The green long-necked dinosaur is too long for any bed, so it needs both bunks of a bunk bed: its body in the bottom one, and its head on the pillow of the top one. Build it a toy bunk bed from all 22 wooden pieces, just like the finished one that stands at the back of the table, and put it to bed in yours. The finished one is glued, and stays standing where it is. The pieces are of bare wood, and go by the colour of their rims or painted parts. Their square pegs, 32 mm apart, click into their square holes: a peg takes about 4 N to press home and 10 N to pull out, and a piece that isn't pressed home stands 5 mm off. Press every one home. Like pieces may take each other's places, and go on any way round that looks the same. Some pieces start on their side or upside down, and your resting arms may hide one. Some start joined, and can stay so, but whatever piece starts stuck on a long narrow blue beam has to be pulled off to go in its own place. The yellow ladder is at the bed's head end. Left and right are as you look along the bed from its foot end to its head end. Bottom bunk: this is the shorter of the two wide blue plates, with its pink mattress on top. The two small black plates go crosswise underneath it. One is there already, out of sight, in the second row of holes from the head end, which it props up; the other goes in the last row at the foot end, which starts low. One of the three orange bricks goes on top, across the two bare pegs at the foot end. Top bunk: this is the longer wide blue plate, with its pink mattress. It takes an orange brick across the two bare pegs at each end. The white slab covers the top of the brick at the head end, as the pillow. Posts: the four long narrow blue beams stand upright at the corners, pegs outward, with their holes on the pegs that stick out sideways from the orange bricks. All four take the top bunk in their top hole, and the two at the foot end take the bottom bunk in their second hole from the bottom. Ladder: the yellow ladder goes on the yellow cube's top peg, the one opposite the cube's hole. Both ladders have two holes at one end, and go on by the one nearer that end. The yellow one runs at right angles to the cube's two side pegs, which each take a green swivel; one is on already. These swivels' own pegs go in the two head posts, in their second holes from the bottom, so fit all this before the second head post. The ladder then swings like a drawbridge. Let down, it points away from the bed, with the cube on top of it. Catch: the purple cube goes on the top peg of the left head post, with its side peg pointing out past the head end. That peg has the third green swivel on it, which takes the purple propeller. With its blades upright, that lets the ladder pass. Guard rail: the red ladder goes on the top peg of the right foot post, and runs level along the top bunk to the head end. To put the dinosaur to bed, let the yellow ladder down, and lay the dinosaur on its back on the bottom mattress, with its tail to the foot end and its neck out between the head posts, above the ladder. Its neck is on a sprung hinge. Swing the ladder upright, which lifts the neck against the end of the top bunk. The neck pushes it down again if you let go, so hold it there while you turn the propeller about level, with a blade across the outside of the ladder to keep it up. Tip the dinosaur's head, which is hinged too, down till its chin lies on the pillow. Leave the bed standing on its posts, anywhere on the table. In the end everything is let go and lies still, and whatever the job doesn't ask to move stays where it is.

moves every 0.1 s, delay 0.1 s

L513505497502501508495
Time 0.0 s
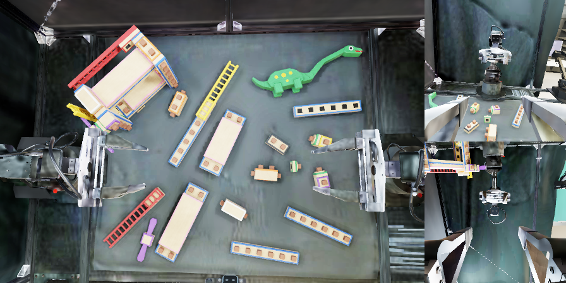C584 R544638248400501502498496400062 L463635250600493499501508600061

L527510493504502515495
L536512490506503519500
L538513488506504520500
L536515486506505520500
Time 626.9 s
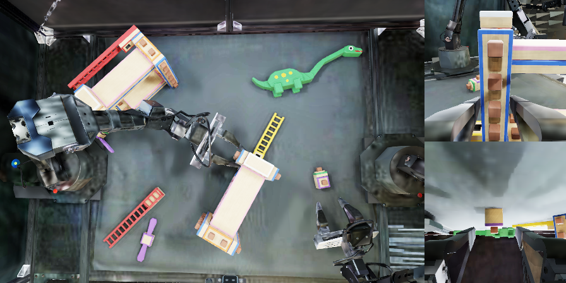C584 R571703229484551584402498482053 L512686256588502453547500588031

R500504509503500499500 L499503499
R500502506 L499503499
R500500504 L500502499
R500498503 L499503499
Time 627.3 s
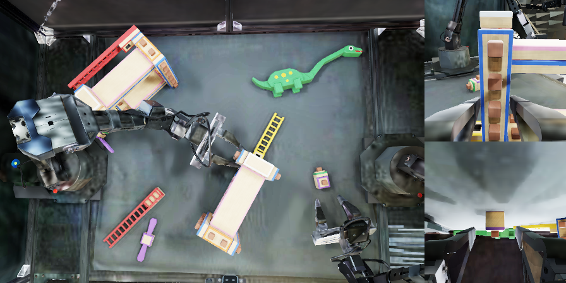C584 R571704231485550585402500482053 L512686256588502453547500588031

R500498503 L499503499
R500498503 L500502499
R500498502 L499503499
R500498501 L499503499
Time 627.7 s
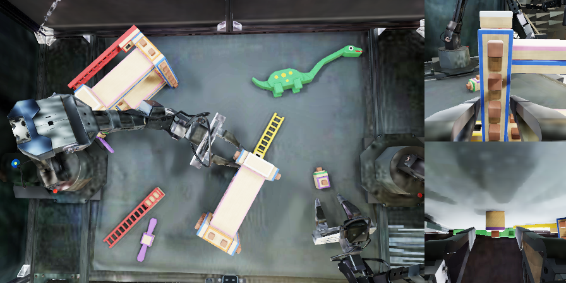C584 R571704231484549586402500482053 L512686256588502453547500588031

L500502499
L499503499
L499503499
L499503499
R498505509 L499503499
R497509516 L499503499
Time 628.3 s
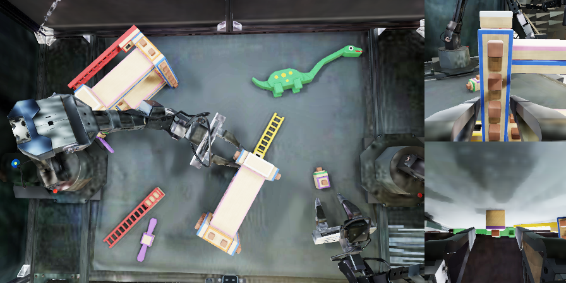C584 R571704232484549586402500482053 L512686256588502453547500588031

R497509515 L500502499
R497509514 L499503499
R497509513 L499503499
R498509512 L499503499
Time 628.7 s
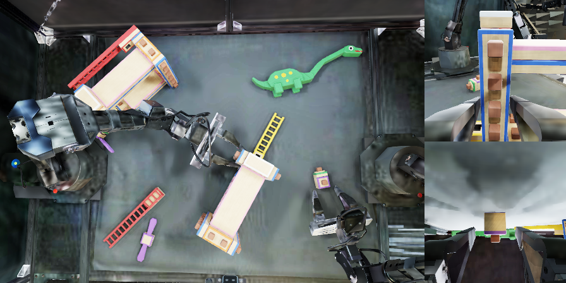C584 R569707237484549586402499482053 L512686256588502453547500588031

R499508511 L499503499
R499507509 L500502499
R499506507 L499503499
R500506508 L499503499
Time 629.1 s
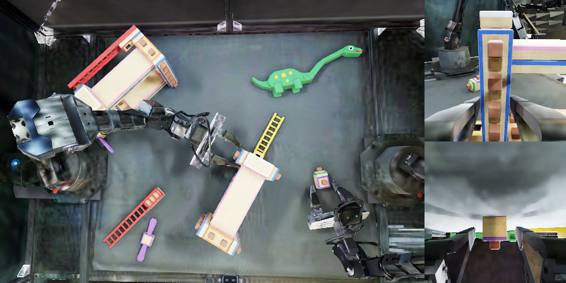C584 R569708240484549586402499482053 L512686256588502453547500588031

R500507508 L499503499
R500507508 L500502499
R500505506 L499503499
R500504504 L499503499
